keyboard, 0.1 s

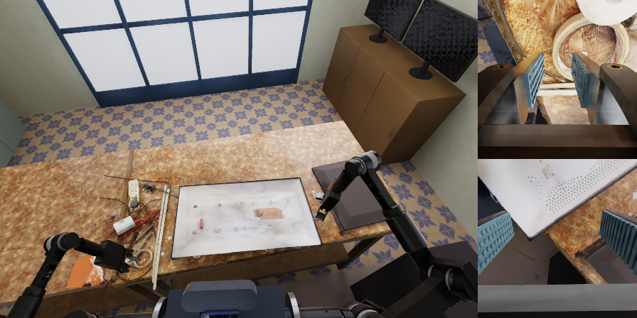R 337 975 479, -7 100 5, 48 -1 88, 79. L -511 1161 309, 35 94 1, -3 0 100, 28. Camera 1195, -2 78 63, 100 2 0

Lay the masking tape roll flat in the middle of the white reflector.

L> d2 f6 z2
